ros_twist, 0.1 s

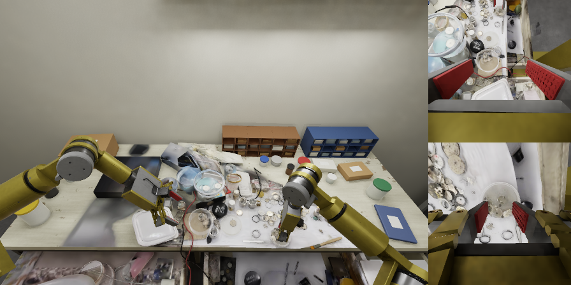R 423 -253 37, 1 0 -100, -94 34 -1, 43. L 418 122 188, 0 -57 -82, -100 0 0, 83. Base. Camera 58 -2 808, 75 1 -66, 1 -100 0

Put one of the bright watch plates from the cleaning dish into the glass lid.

right_twist: {linear: {x: -0.002, y: -0.012, z: 0.001}, angular: {x: 0.00, y: -0.01, z: 0.05}}
right_gripper: {position: 0.021}
left_twist: {linear: {x: 0.000, y: 0.000, z: 0.000}, angular: {x: 0.00, y: 0.00, z: 0.00}}
left_gripper: {position: 0.083}
cmd_vel: {linear: {x: 0.000, y: 0.000}, angular: {z: 0.00}}
